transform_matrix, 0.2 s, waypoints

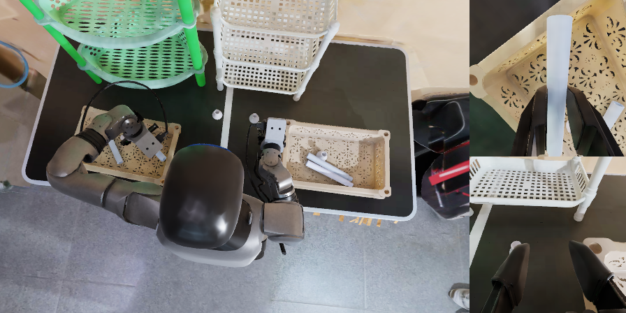R 293 -128 102, 91 -1 -42, 0 -100 3, 40. L 192 228 80, -11 -18 -98, -76 64 -3, 16. Camera -27 -35 920, 24 1 -97, 10 -99 2
right matrix: 0.418 0.000 0.908 0.293 0.023 -1.000 -0.011 -0.128 0.908 0.025 -0.418 0.102; gripper: 0.040
left matrix: -0.636 -0.764 -0.112 0.192 -0.744 0.645 -0.176 0.228 0.207 -0.029 -0.978 0.080; gripper: 0.016

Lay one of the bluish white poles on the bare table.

right matrix: 0.427 0.010 0.904 0.263 0.007 -1.000 0.007 -0.180 0.904 0.003 -0.427 0.124
left matrix: -0.813 -0.564 -0.147 0.203 -0.546 0.825 -0.144 0.161 0.203 -0.036 -0.979 0.080; gripper: 0.000
